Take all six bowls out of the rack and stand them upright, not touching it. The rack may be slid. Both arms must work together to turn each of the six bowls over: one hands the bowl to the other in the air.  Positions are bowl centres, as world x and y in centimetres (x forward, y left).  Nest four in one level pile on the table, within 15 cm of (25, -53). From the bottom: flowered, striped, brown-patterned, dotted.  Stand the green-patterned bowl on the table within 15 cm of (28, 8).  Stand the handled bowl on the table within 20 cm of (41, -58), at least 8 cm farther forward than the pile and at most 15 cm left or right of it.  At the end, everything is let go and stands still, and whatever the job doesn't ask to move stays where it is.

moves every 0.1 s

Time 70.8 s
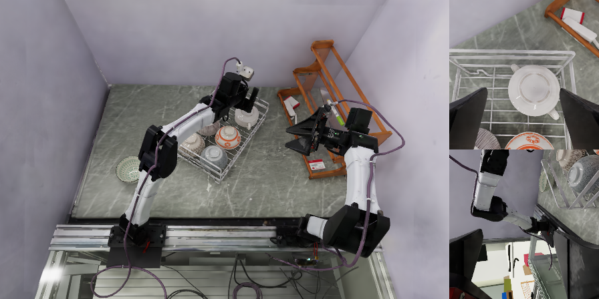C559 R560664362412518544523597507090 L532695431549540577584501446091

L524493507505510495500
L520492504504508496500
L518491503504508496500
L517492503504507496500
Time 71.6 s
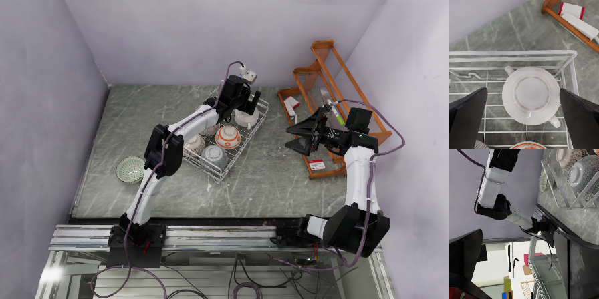C559 R560664362412518544523597507090 L535701433551542576583501444091

L514492502503507496500
L514489502503507496500
L513487501504506496500
L513485501504506496500
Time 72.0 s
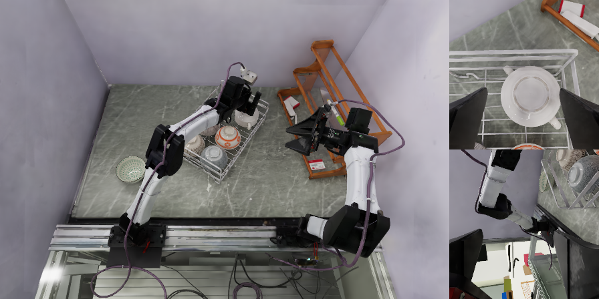C559 R560664362412518544523597507090 L536702433551542575583501443091

L512485501504506496500
L512485500504506496500
L512485501504506496500
L512485501504506496500
L512485501504506496500
L512485500504506496500
L512485500504506496500
L511486501504505496500
L510488500503505497500
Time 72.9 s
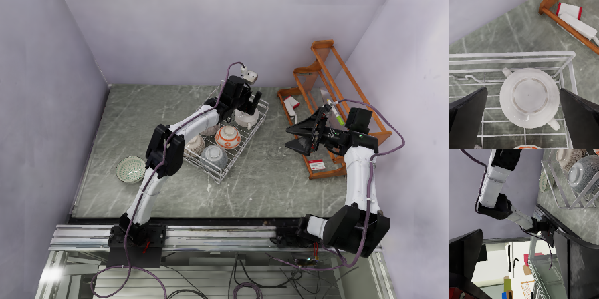C559 R560664362412518544523597507090 L537701433552541575582501443091

L509488500503505497500
L509489500503505497500
L509490500502504497500
L508490500502504497500
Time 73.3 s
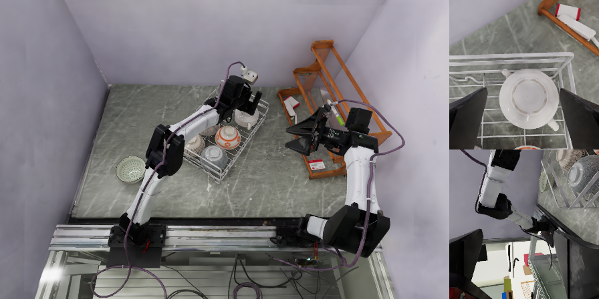C559 R560664362412518544523597507090 L537701433553540575582501442091

L508490500502504497500
L508491500502504498500
L508491500502504498500
L508491500502504498500
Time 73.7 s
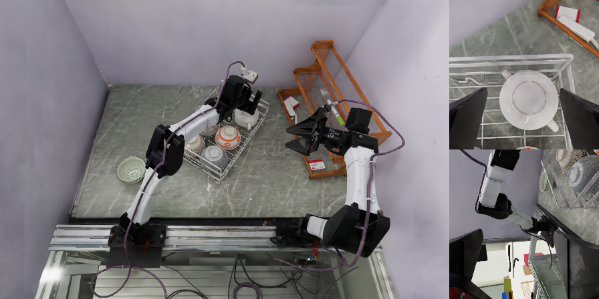C559 R560664362412518544523597507090 L537700433553540575582501442091

L507493499502504498500
L507494499502504498500
L507494499502504498500
L506494499501503498500
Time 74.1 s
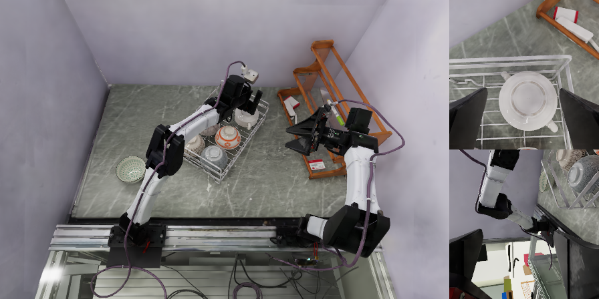C559 R560664362412518544523597507090 L538700433554539575581501441091

L506495499501503498500
L506495499501503498500
L506498500501503499500
L506500500501503499500
L507512502499503500491
L508522502498503501491
